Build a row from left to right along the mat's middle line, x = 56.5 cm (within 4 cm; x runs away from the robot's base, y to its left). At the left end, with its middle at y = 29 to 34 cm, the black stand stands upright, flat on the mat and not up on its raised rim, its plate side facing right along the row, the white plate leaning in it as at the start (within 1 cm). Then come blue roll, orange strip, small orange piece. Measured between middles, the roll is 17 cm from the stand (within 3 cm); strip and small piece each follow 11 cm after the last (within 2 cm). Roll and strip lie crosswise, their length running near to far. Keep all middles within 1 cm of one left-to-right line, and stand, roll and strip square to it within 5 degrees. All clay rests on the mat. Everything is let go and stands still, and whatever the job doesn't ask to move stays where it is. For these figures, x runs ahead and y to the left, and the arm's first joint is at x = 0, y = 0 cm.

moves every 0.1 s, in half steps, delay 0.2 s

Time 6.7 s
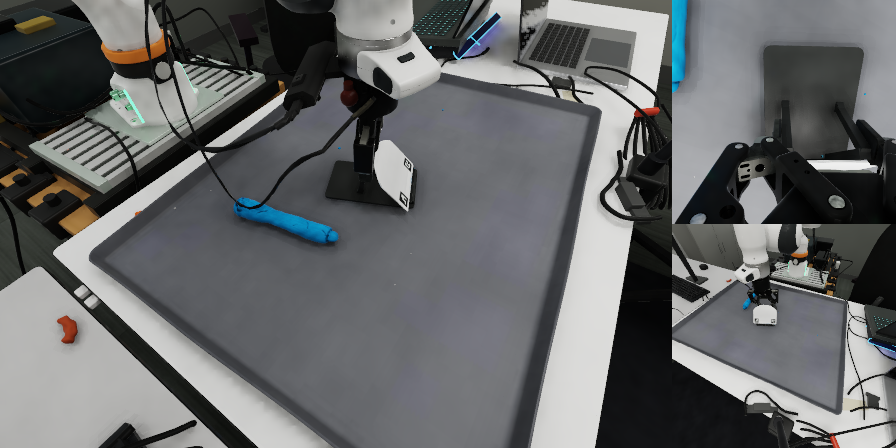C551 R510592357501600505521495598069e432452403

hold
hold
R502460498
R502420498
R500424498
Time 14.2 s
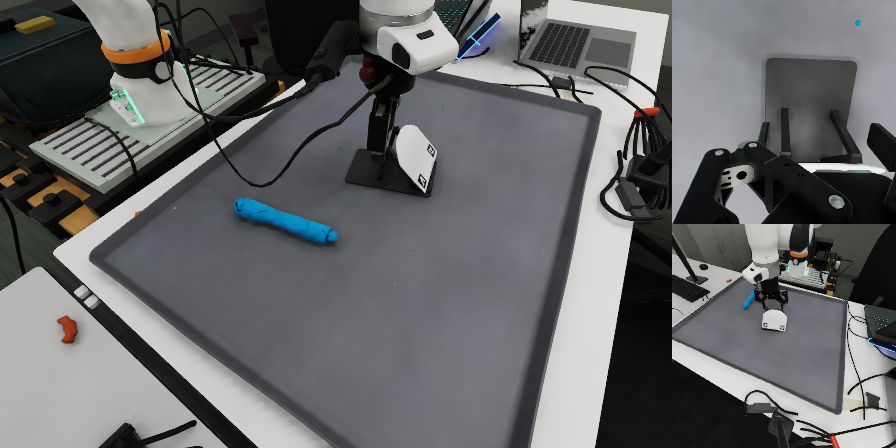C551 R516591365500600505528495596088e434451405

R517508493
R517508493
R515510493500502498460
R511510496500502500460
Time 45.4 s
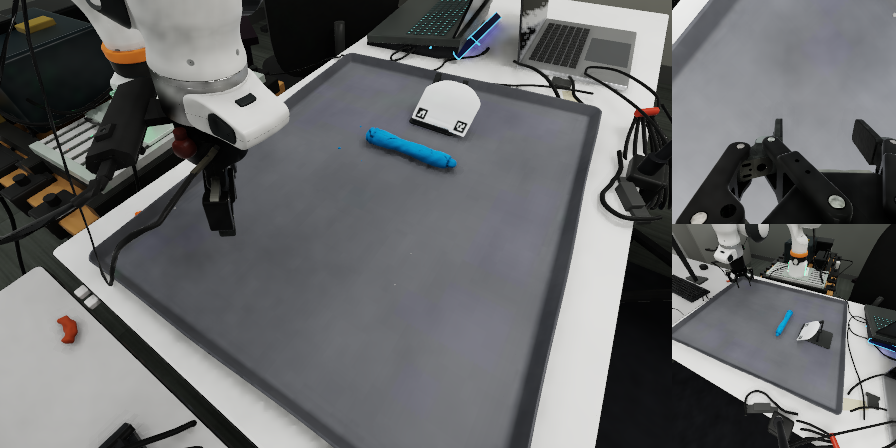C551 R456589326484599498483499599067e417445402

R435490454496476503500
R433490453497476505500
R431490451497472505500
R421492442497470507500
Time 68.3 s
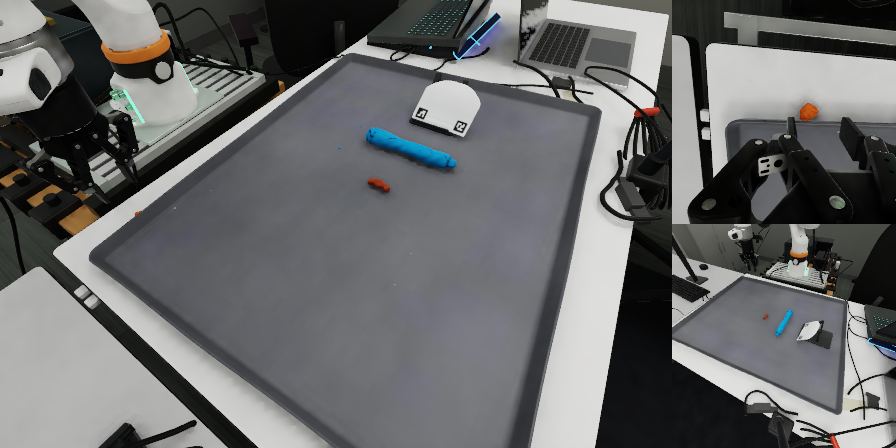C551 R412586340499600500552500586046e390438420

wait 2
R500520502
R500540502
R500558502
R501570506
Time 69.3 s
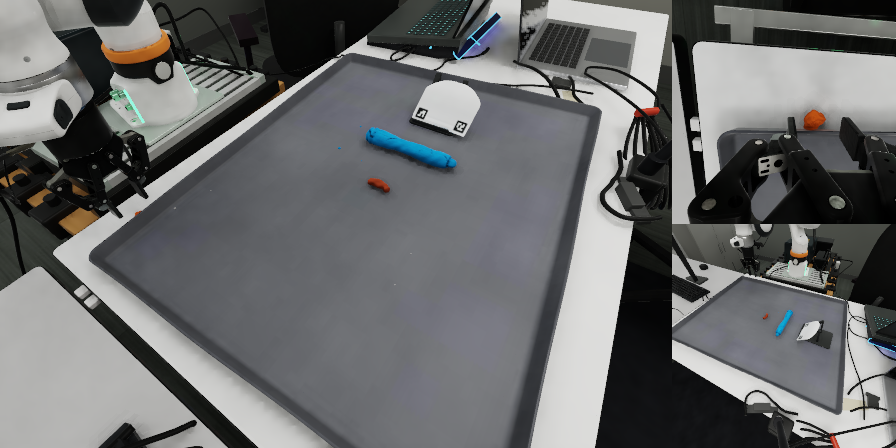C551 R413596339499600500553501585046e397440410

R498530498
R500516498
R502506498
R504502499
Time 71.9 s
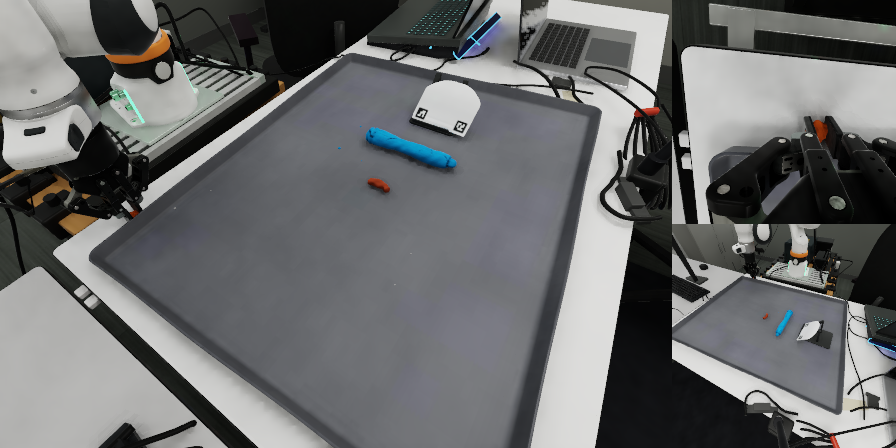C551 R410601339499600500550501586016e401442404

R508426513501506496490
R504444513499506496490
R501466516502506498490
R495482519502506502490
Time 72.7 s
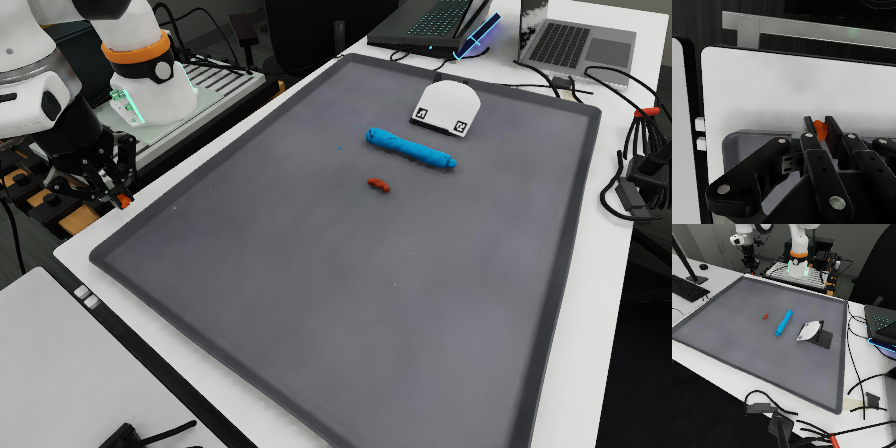C551 R410592340500600500550500586016e393439414

R501494504
R502498502
hold
hold
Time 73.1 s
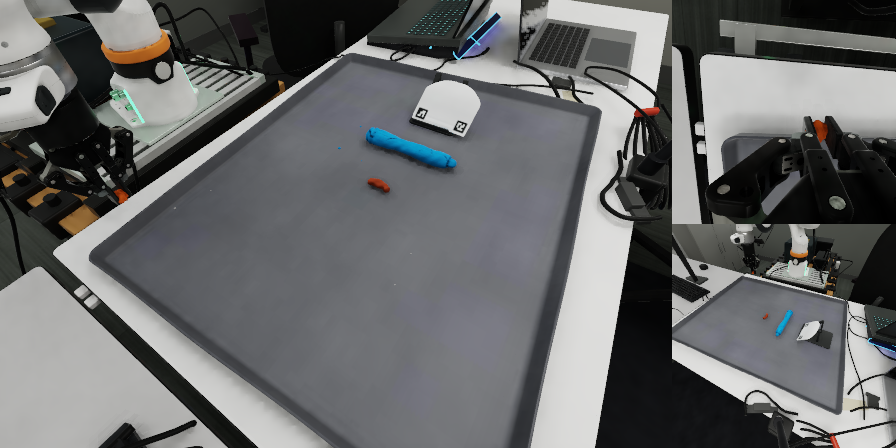C551 R410591341500600500552500586016e391439416

hold
hold
hold
hold
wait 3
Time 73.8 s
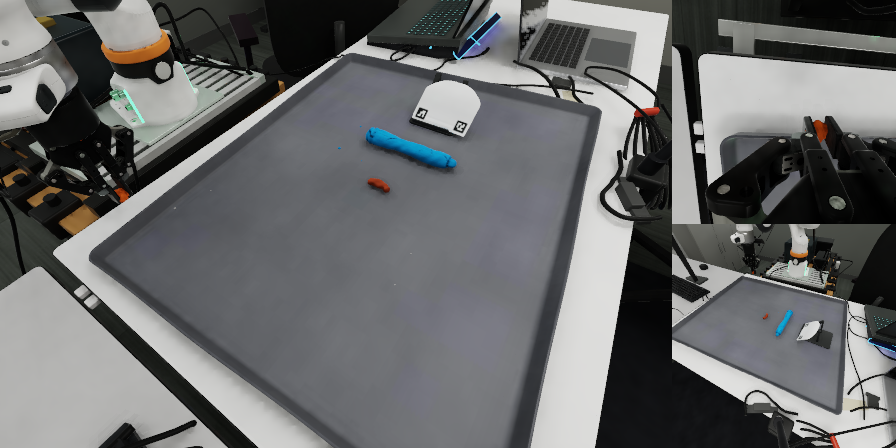C551 R410591341500600500551500586016e391439417

hold
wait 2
R501500496
R501498496
R501498496
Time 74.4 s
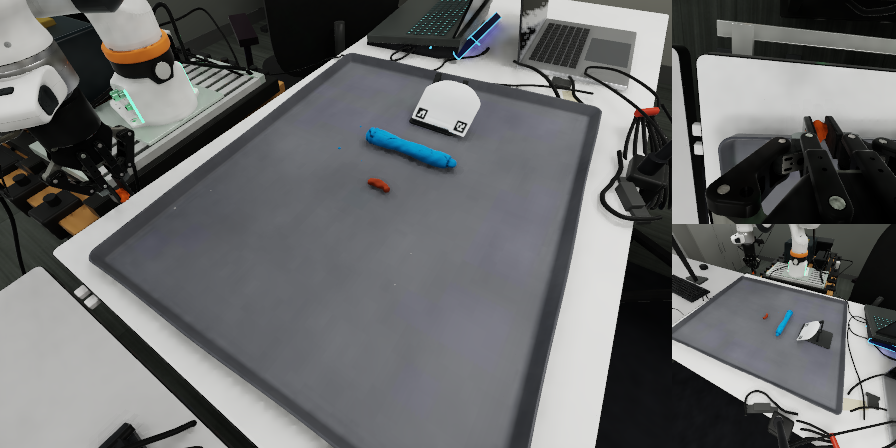C551 R410591341500600501551500586016e391439417

R501498496
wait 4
R530498497
R560494494
R572492494
R586494493
R588498495
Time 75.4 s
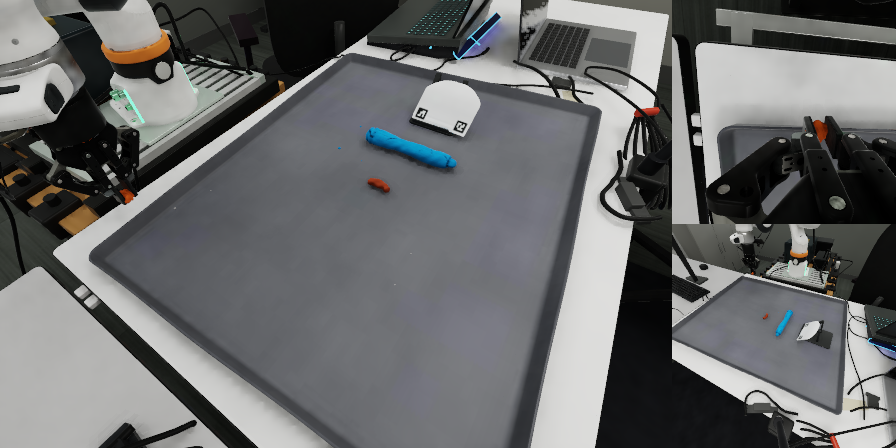C551 R414590340500600500551500586016e392439416

R592500494
R570502496
R572502496
R574502495
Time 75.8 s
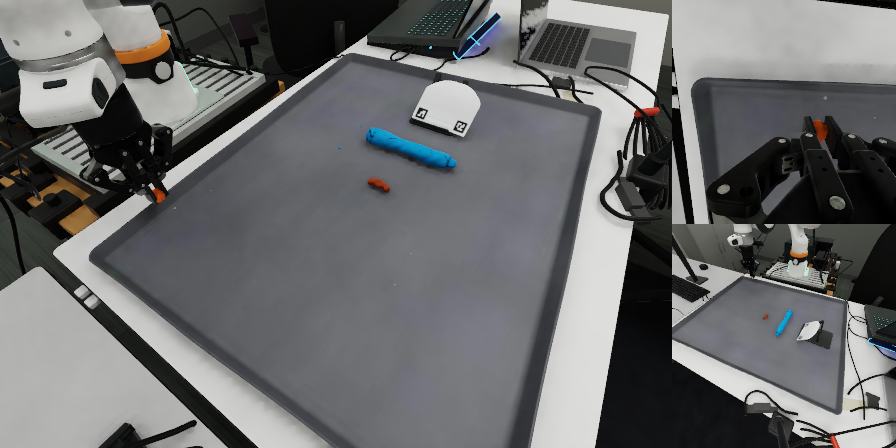C551 R428589339500600499551501586016e397439414

R586502495
R570502496
R572504496
R576504495
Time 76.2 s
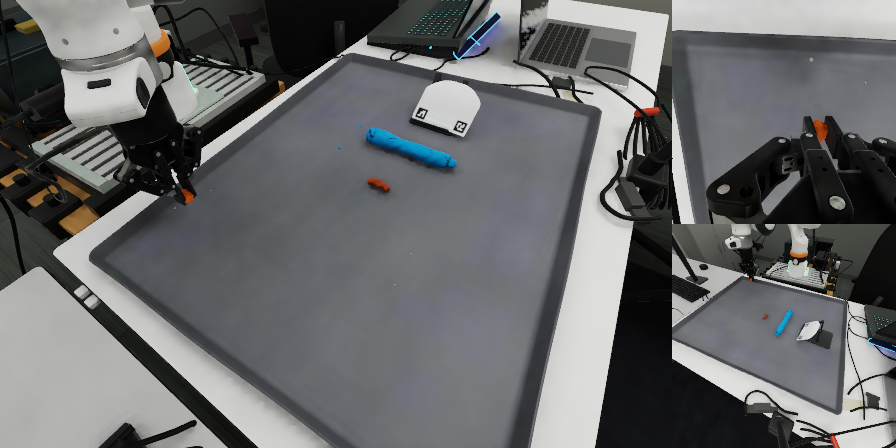C551 R439589338500600499551501586016e402440411

R586504493
R570504496
R572506496
R576506495
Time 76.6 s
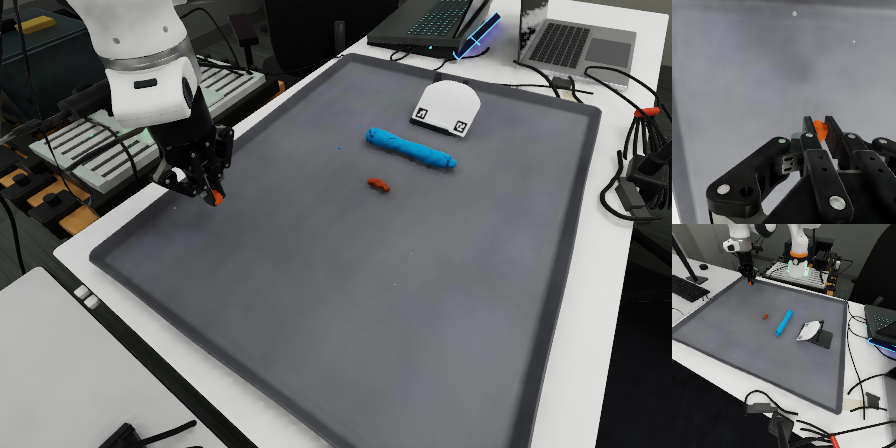C551 R451589337500600499551501586016e407441409

R588504493
R570504496
R574508495
R576510495
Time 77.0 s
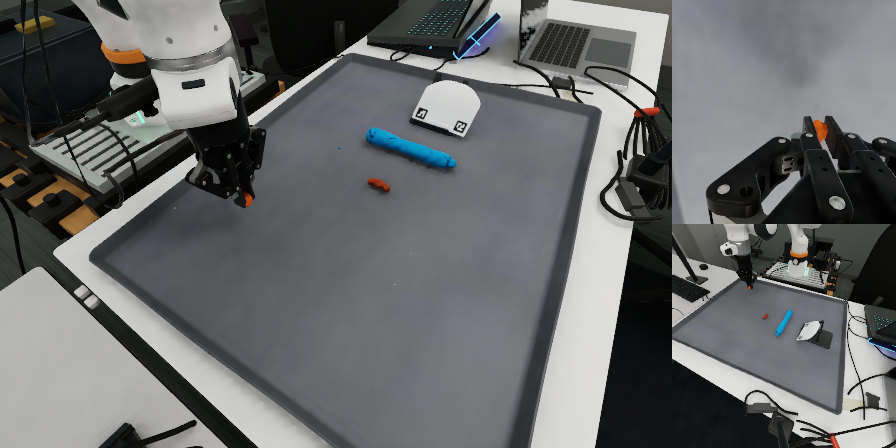C551 R463589336500600499551501586016e413443406

R586510493
R570510496
R574516495
R576520495
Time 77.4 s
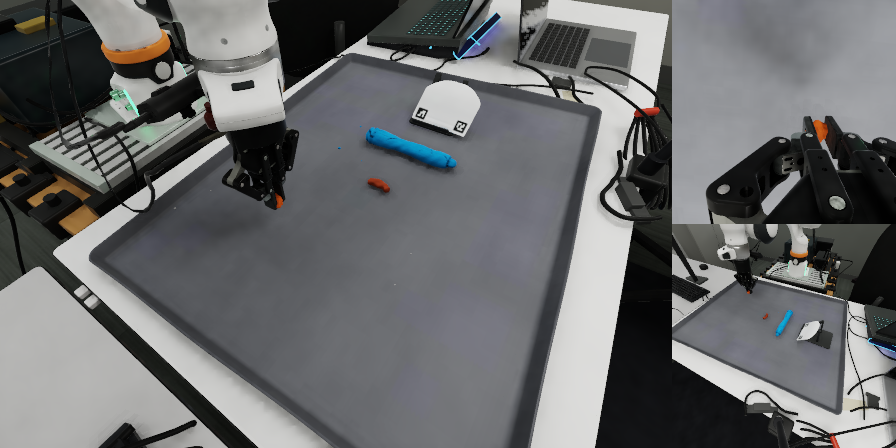C551 R475589335500600498551501586016e419445404

R582522494
R564518495
R556526496
R548530496
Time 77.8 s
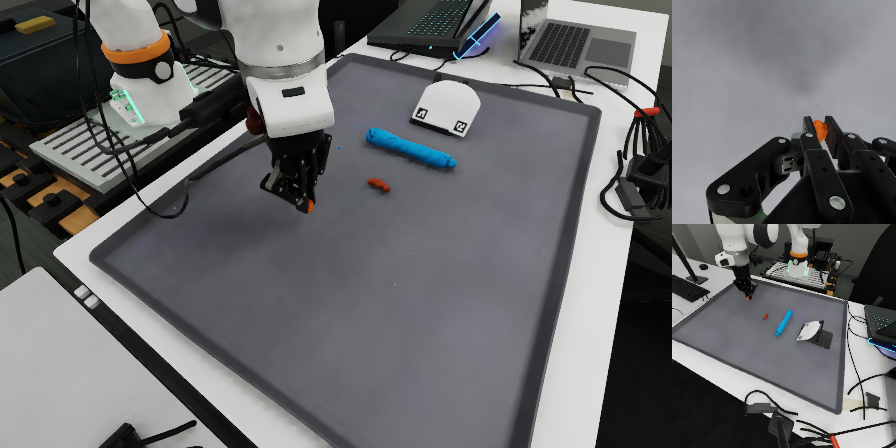C551 R486591334500600498551501586016e425449401

R542530497
R538528498
R528522499
R518522501
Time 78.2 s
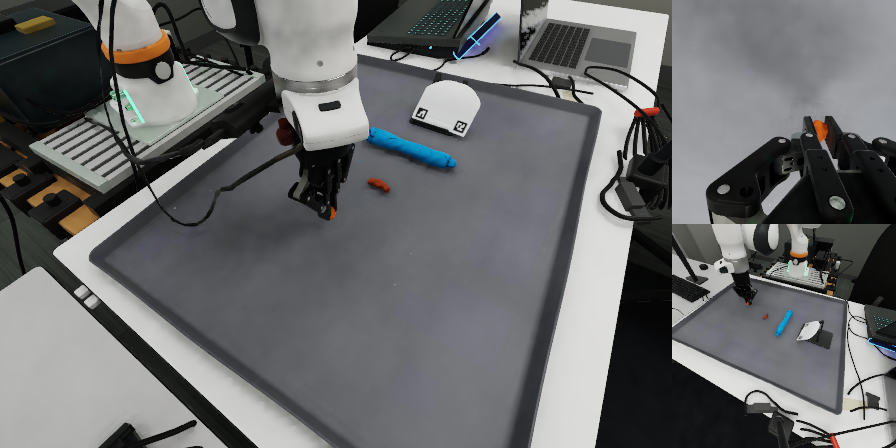C551 R493594333500600498551501586016e430452398

R511522502
R507522503
R507522505
R507522505
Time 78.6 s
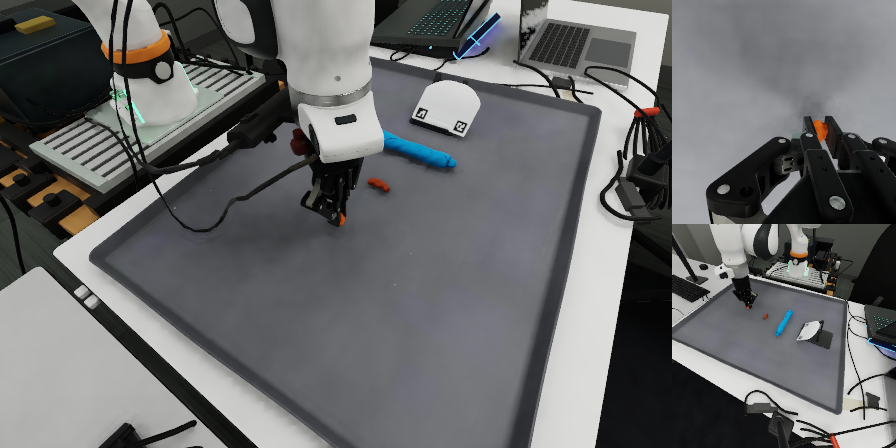C551 R496598332499600499551501586016e434455396

R507522503
R507518503
R506512501
R506508501
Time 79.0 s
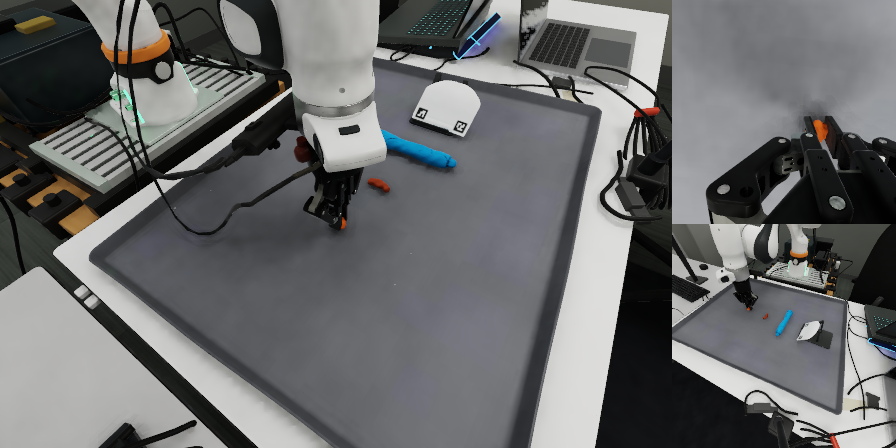C551 R497600333499600500551501586016e435456396

R506506501
R504504501
R504504501
R502504500
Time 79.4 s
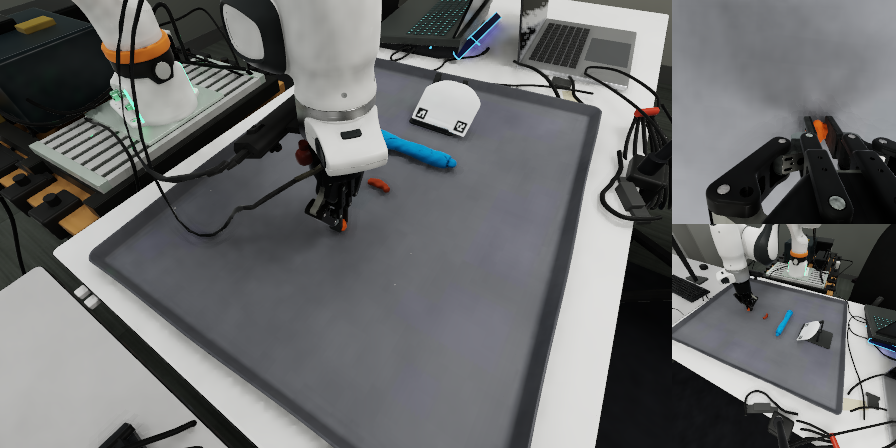C551 R497601333498600500551501586016e436457395

hold
hold
hold
hold
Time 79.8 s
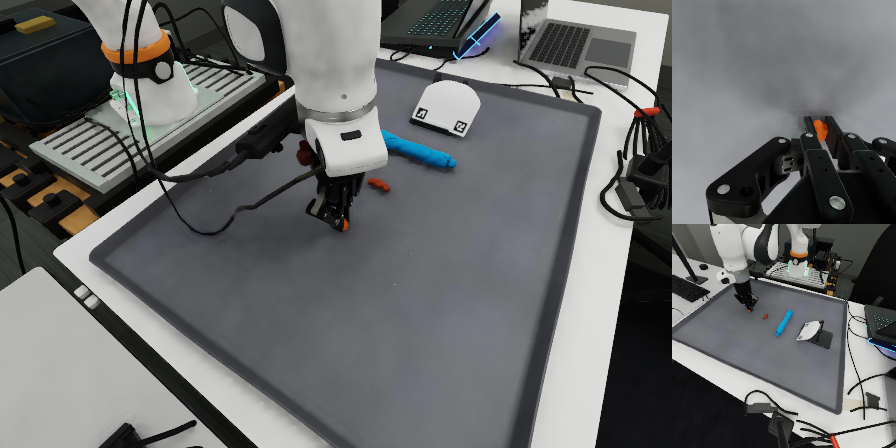C551 R497601333499600501552500586016e436457395

hold
hold
hold
hold
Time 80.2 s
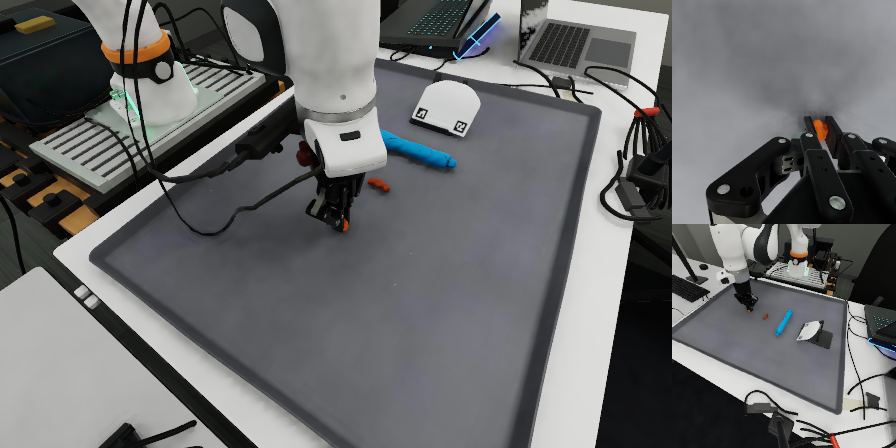C551 R498601333500600500552500585016e436457395

hold
R498502500500498500524
R498502500500500500524
R498502502500500500524
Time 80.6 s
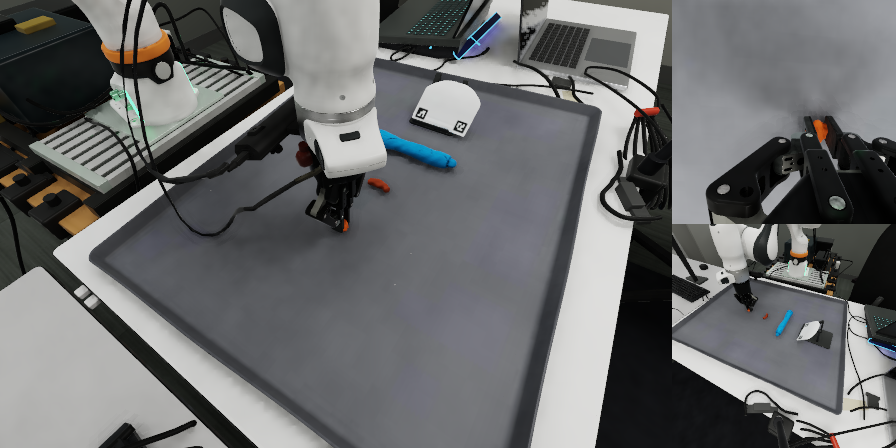C551 R498601333500600500552500585016e435457395

R498500502500500502516
R498500502500500500507
hold
hold
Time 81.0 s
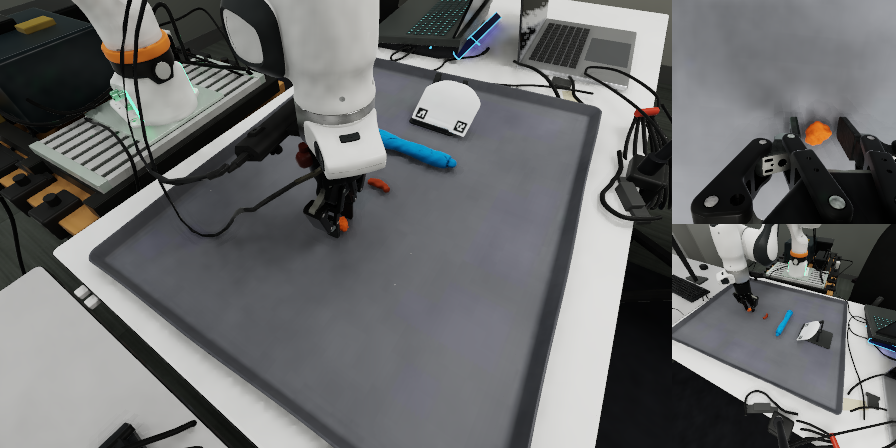C551 R497601333500600501552500586041e435457395

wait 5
R505462505
R508426509
R536402530
R560388557501502504500
R573408571501504506500
R576432574501504506500
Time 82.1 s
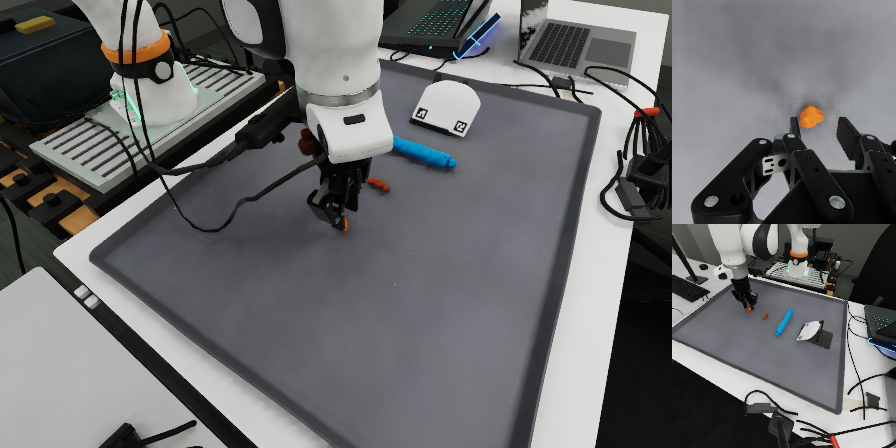C551 R502593334502600500551499586041e434455398

R570456567499504508500
R541476540499506508500
R540484534499506508500
R547488535497506509500
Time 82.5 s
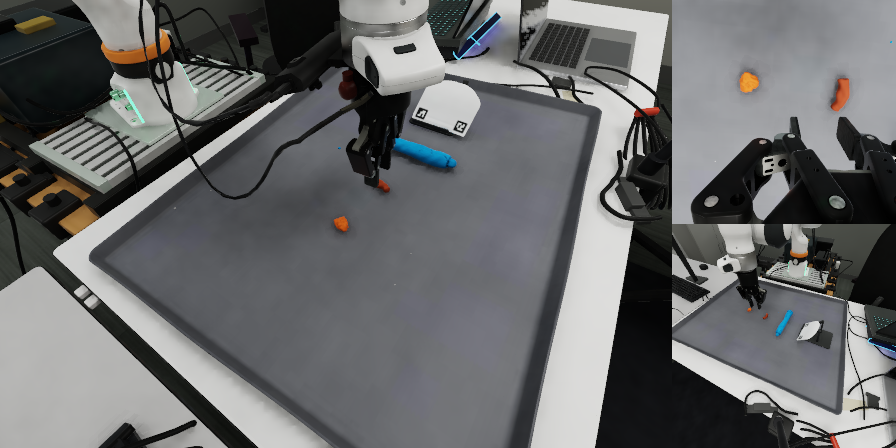C551 R514585345503600501551498586041e433452403

R560488542497506509500
R548492534498506511500
R555496535498506511500
R559498537498506511500
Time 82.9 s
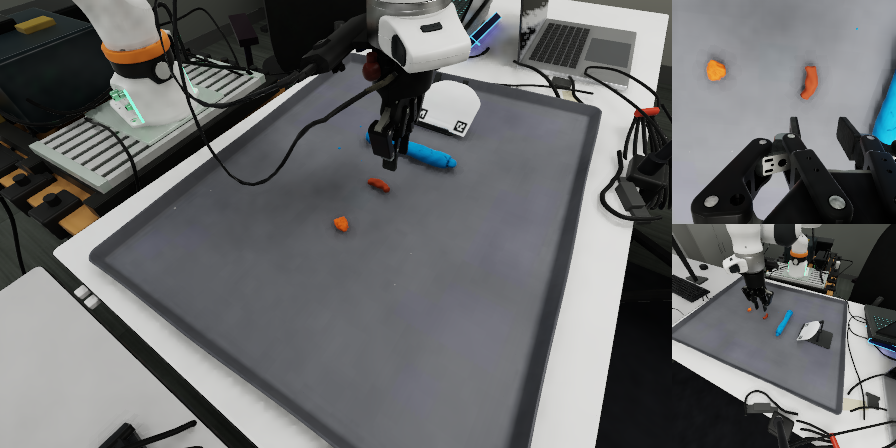C551 R521583352504600501551497586041e435452405

R568498541497506509500
R552500530497506509500
R554500531497506509500
R559500535498506511500
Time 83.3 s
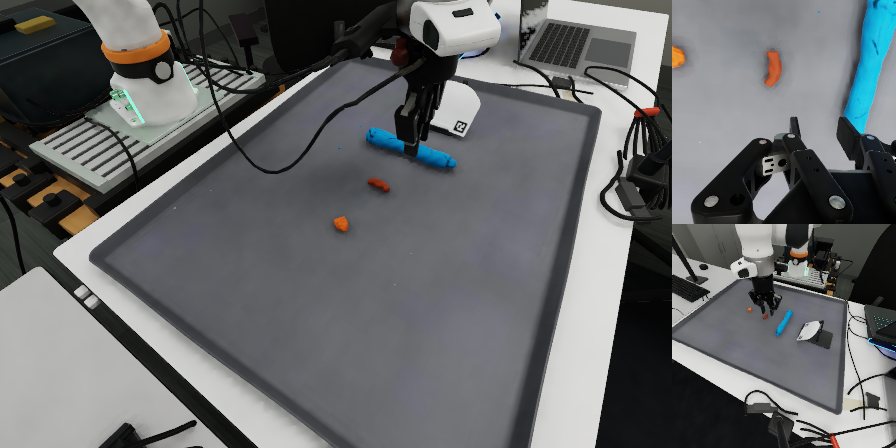C551 R530583359503600502552497585041e438454406

R568498541498506511500
R554498529495504509500
R556500531495506509460
R559502535495506509460
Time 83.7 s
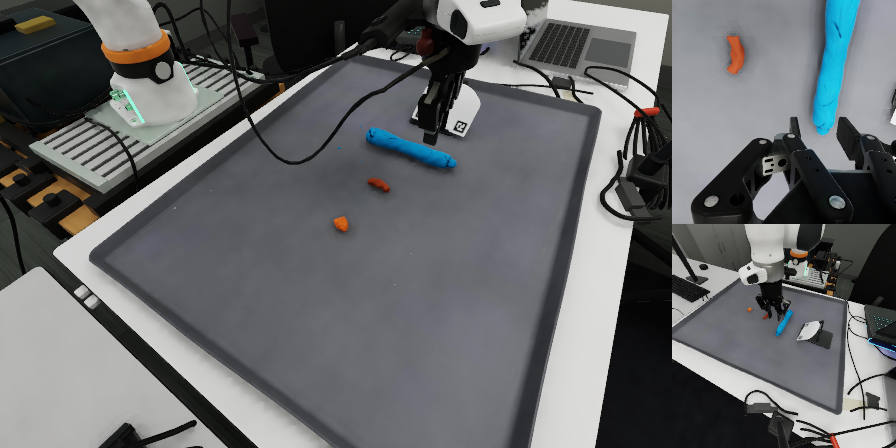C551 R540583367503600502552496585041e443457407

R568500541495506509463
R554500529495506509472
R556500531495506509481
R561502534495506509491
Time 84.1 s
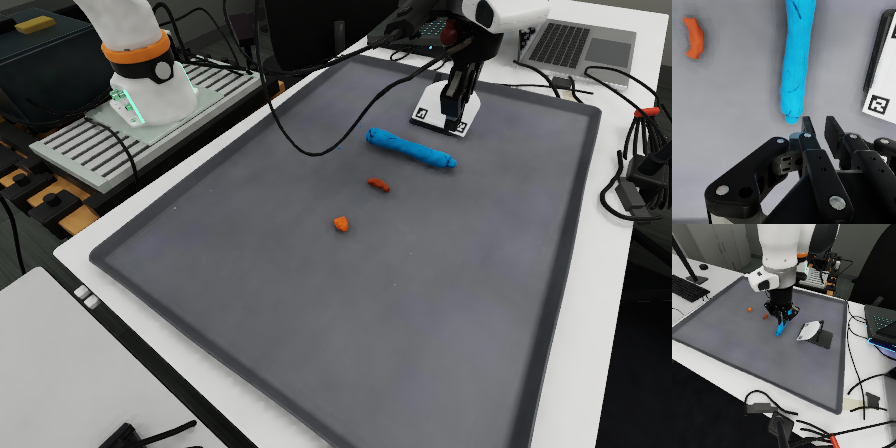C551 R548583373504600502553496585014e447460408

R565500538493506509500
R554502529493506509500
R549502524493506509500
R542504517493506509500
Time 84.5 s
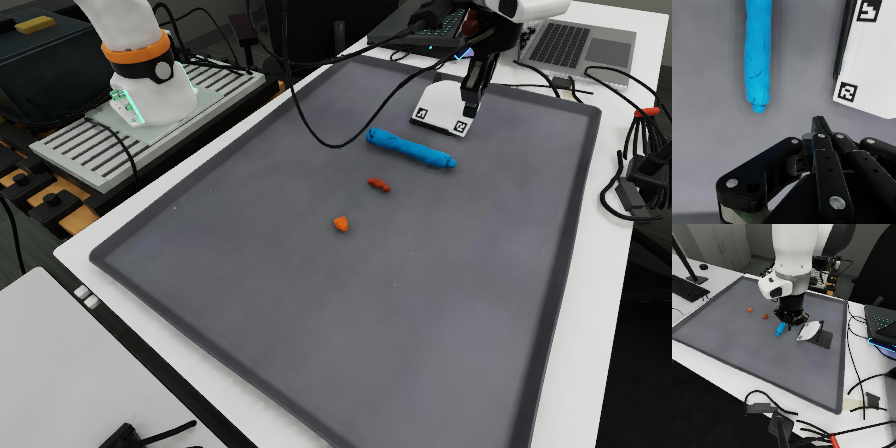C551 R556583380503600503553496585000e451464410

R537502514493506509500
R533502513493506509500
R528502509493506509500
R521500506493506509500
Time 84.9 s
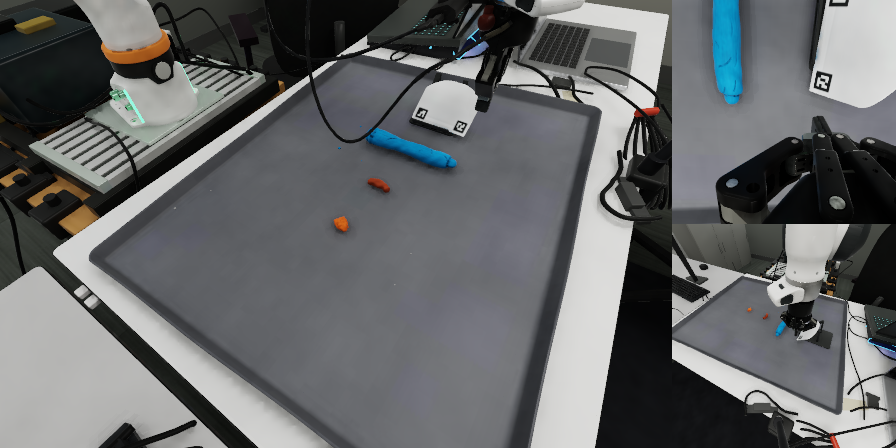C551 R563583384503600503553496584000e455468411

R519500505493506509500
R517500503493506509500
R515500504493504507500
R515500506493504507500
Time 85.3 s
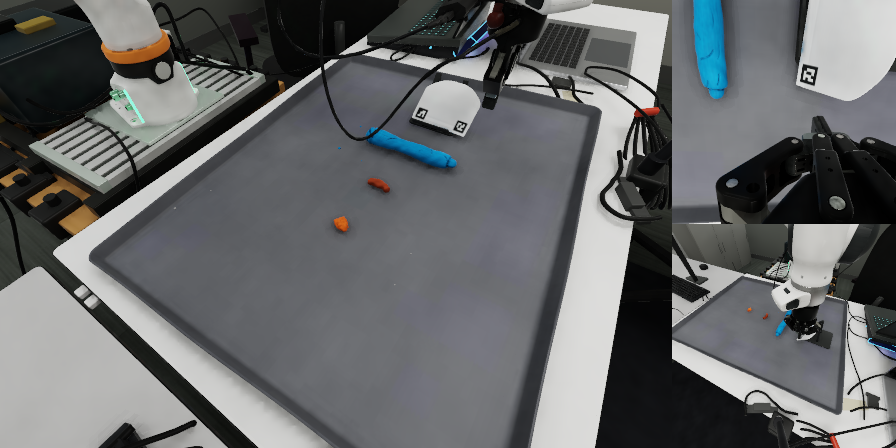C551 R567583387503600503554496584000e458470412

R509500503493504509500
R504500499493506509500
R501498496493506509500
R499498492493506507500
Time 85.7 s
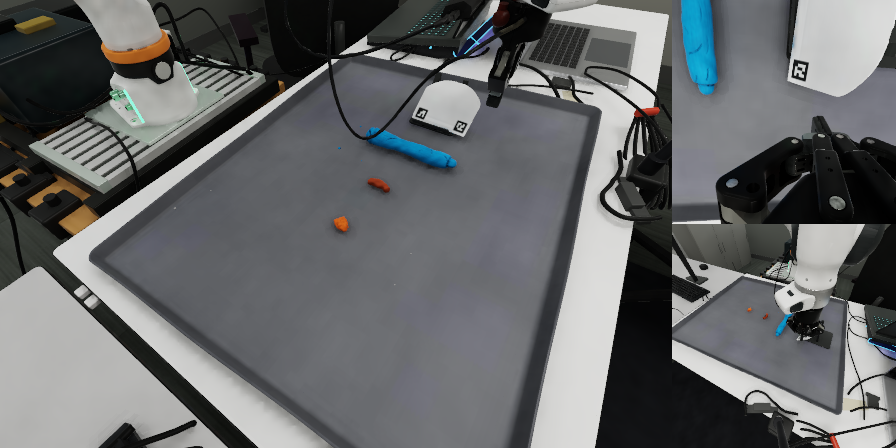C551 R569584388503600503553496585000e459472412

R497498492493506507500
R497498492493506507500
R497500496495504507500
R500500498497502505500
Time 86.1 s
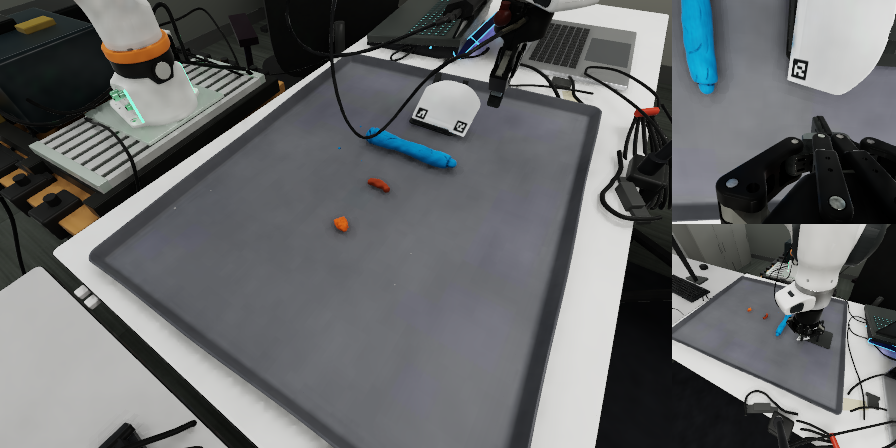C551 R569583388502600502554497584000e459472412

hold
hold
hold
hold
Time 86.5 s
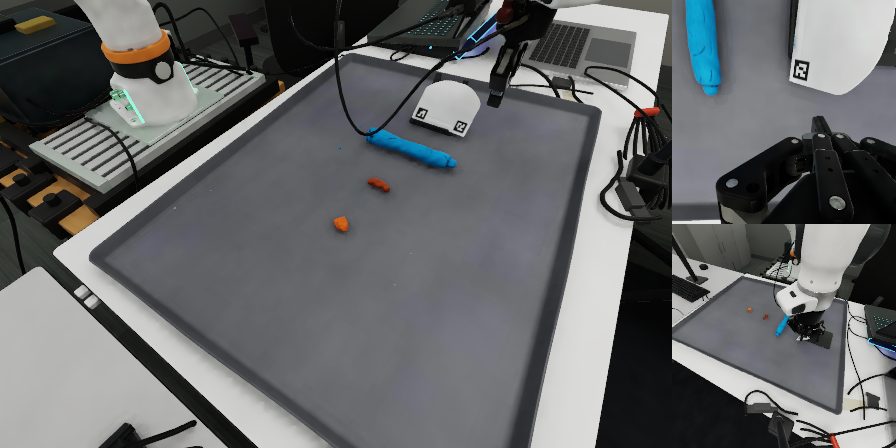C551 R569583387499600500555500583000e460473412

hold
hold
hold
hold
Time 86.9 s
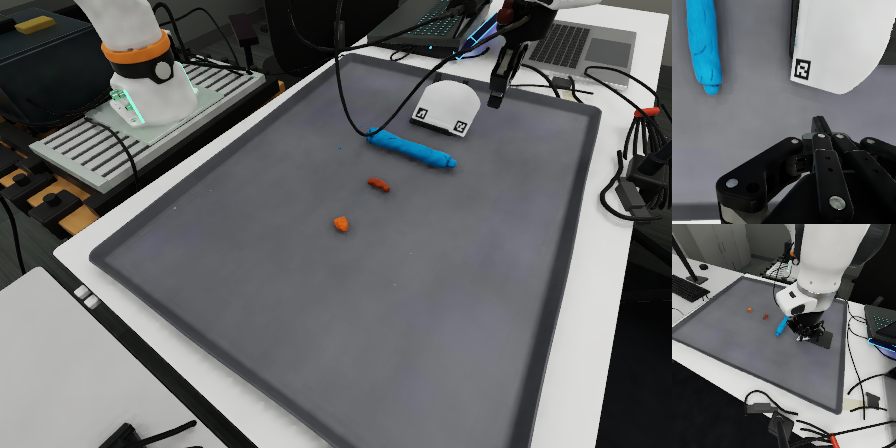C551 R569584387499600500555500583000e460474412

hold
R496518503
R494538503
R494554503
R494562503
R496560503
R498556502
R497544505
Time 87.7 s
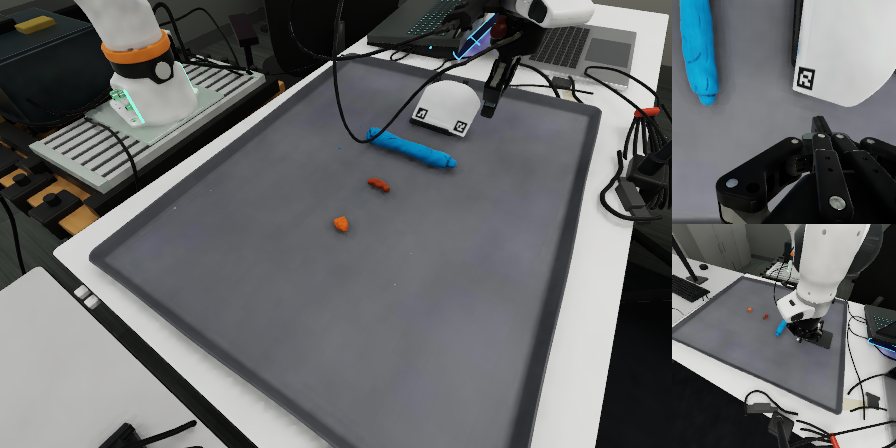C551 R567590388497600501555501583000e462476412

R495536505499500494500
R493522507499500494500
R493512507499500494500
R491504508499500494500
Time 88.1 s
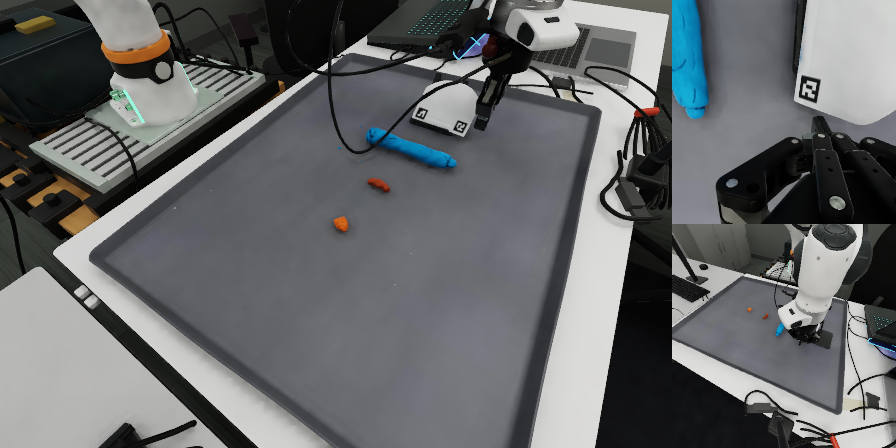C551 R566597388497600501555501583000e463478412

R490500510499502494500
R488498510499502494500
R486494513
R484492513
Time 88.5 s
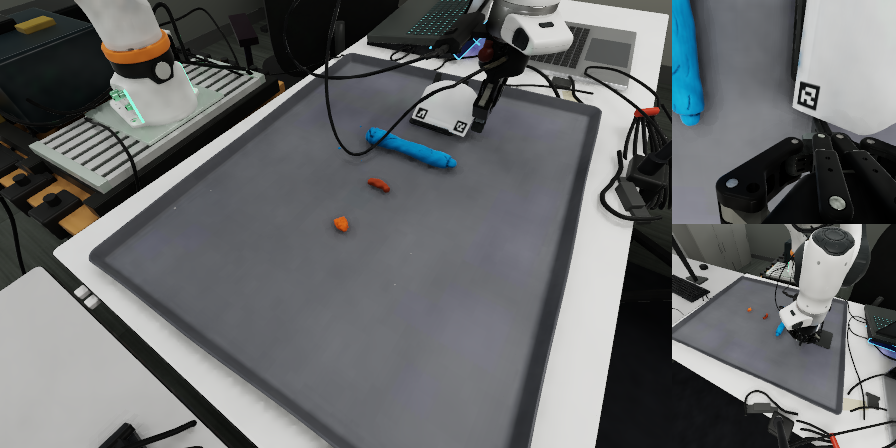C551 R566598389497600501555501584000e463478412

R482490513
R482490511
R482490511
R482490511
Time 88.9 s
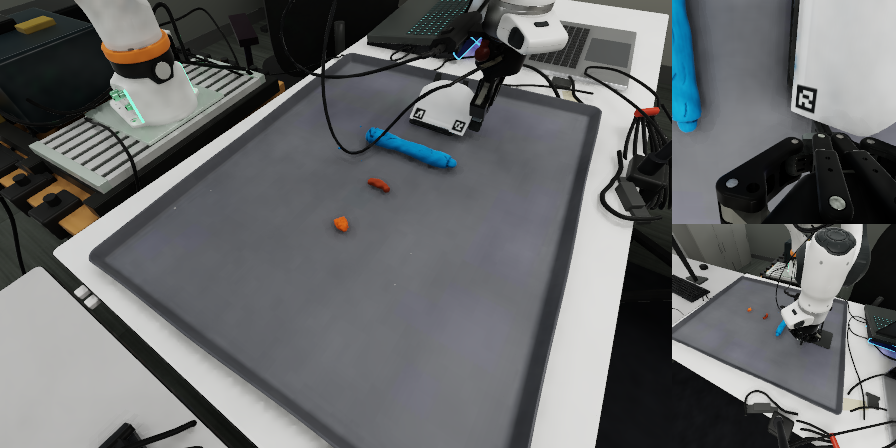C551 R565598391497600501555501584000e463477413

R484490511
R485492509
R489492506
R490492504
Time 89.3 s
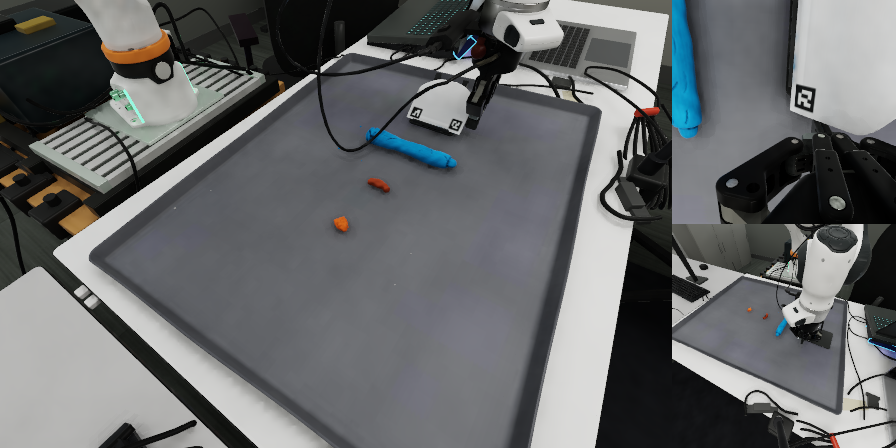C551 R564598392497600501555501583000e462476413

R490492504
R492494503
R490494504
R490498504
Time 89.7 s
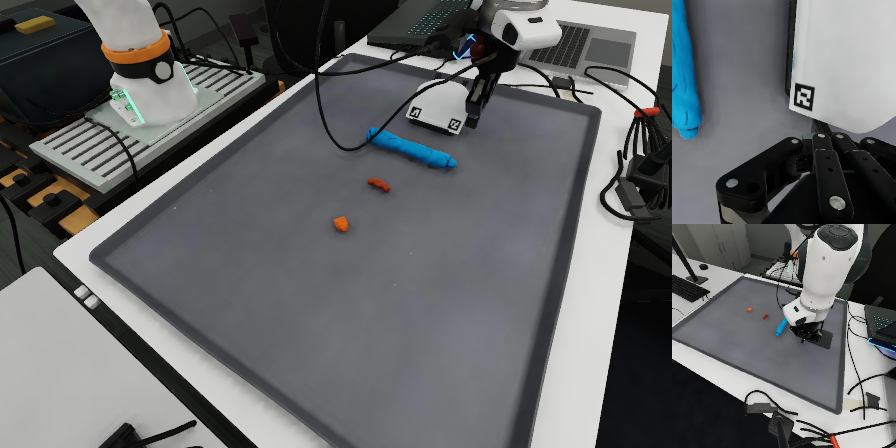C551 R563597392498600501555501583000e461475413

R492500503
R496502503
hold
hold
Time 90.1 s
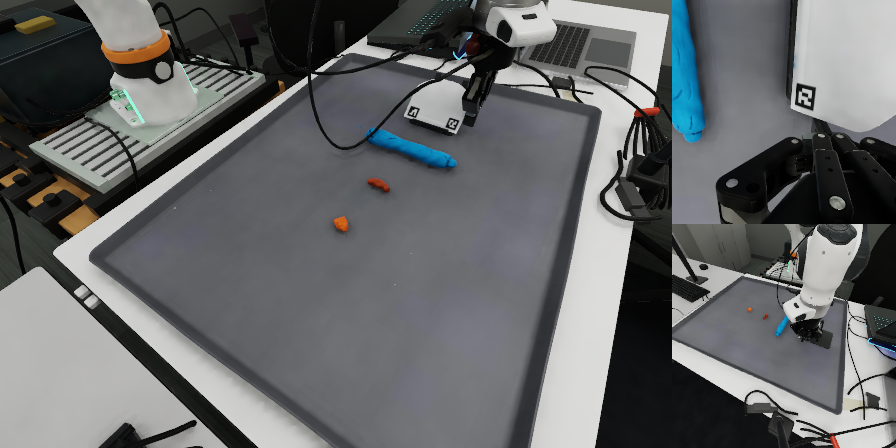C551 R562597392499600500556500583000e460473414

hold
hold
hold
hold
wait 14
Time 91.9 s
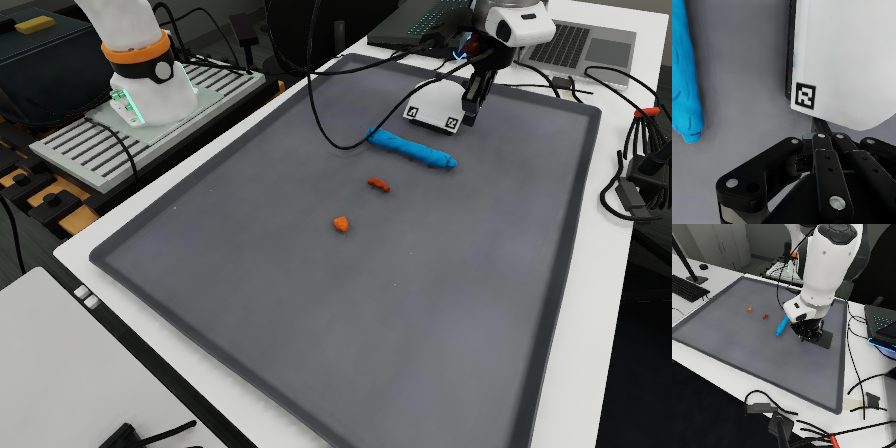C551 R562597393500600500556500583000e460473414

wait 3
R510478490
R525458480
R525420480
R519390482
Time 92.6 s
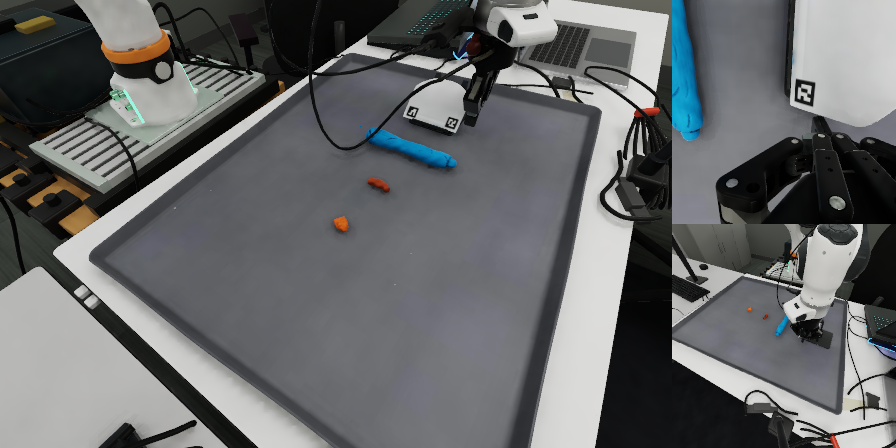C551 R564595392500600500556500583000e460473413

R494368491
R469354497
R440352502501496504540
R419358504501496504540
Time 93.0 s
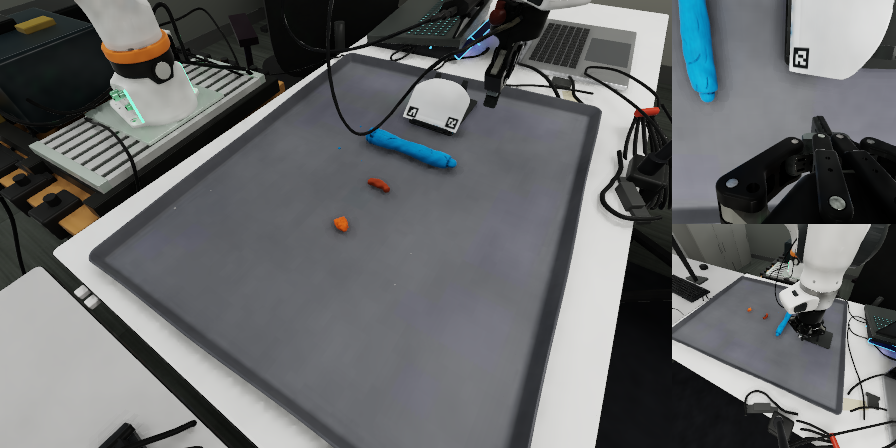C551 R568582389501600500557500582000e458471413

R404378506503496504540
R396394508503494504540
R412434509503494504540
R433464511503494504540
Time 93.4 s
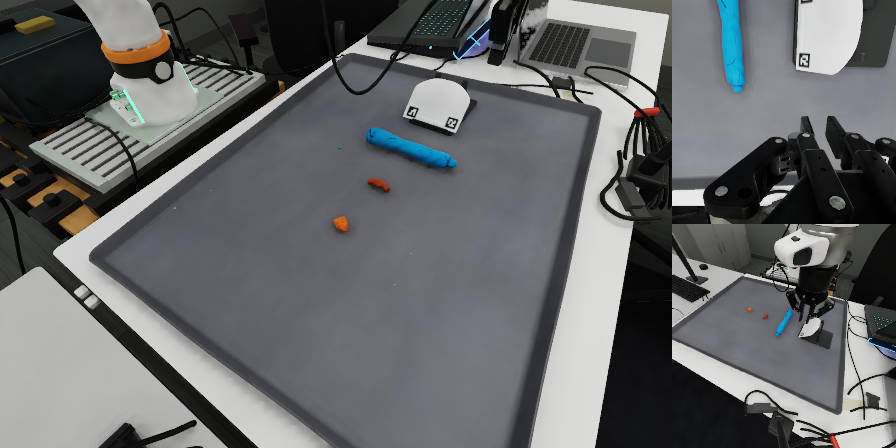C551 R561559387501600499558500582029e448460414

R453490512503492504540
R466502512503492504540
R473504511503492504532
R475500508502494502524
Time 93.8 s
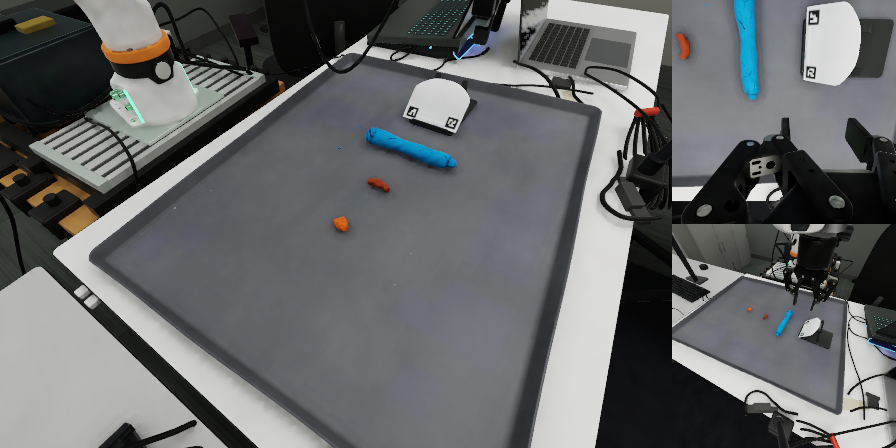C551 R556554388500600499558501581060e443455415

R481496505502494502515
R487492504502496500506
R492492503
R496496503
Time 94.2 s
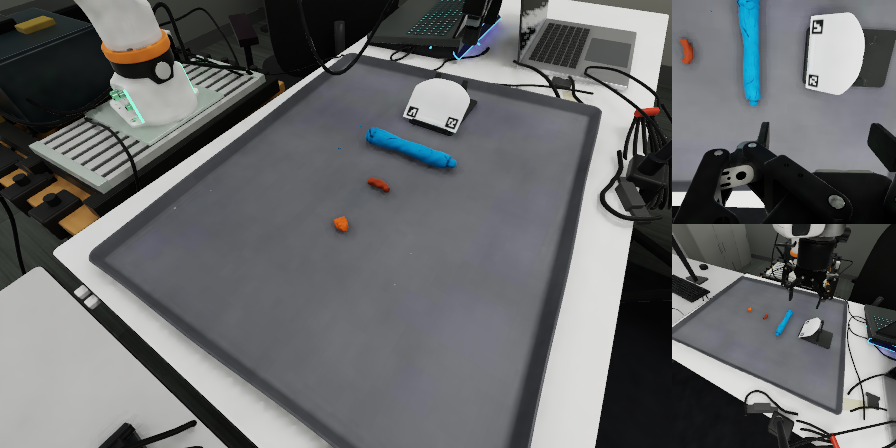C551 R553555388499600499556501583088e442454416

hold
R505502503
R507504503
R507502503
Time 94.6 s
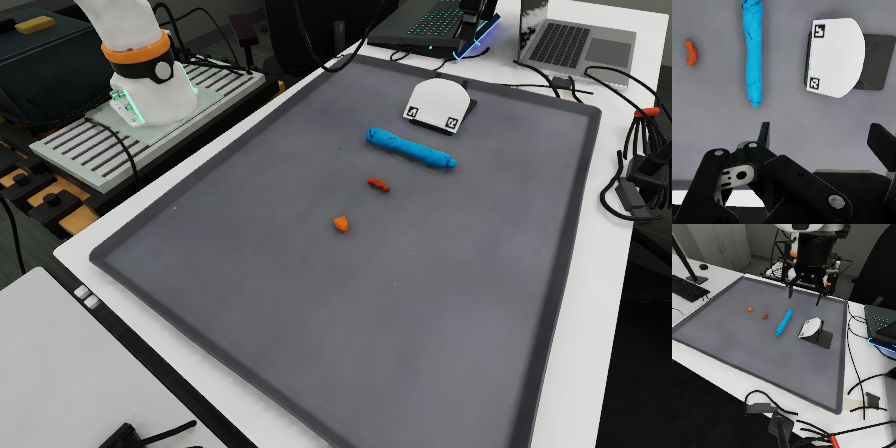C551 R552554388499600499555501584088e440453416

R506502501
R506502501
R506502499
R506502499
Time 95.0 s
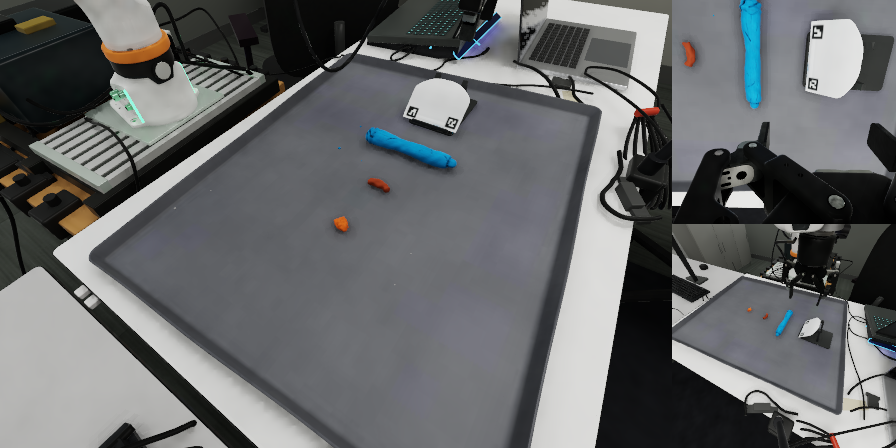C551 R552554389499600500555500583088e440453416

R506502499
R506502499
R506502497
R506502497
R506502499
R506502499
R506500499
R504500499
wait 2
